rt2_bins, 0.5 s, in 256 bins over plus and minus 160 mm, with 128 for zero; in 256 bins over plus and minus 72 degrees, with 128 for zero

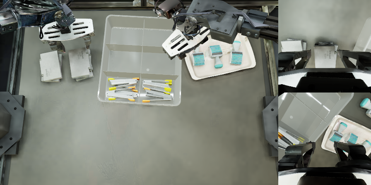R 205 -130 113, 5 -7 -100, 59 -80 9, 41. L 238 216 66, 2 0 -100, 20 -98 1, 64. Camera -120 -1 850, 26 2 -97, 1 -100 -1

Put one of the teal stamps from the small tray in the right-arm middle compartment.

0 159 96 111 132 131 88 89 128 128 128 128 128 128 0
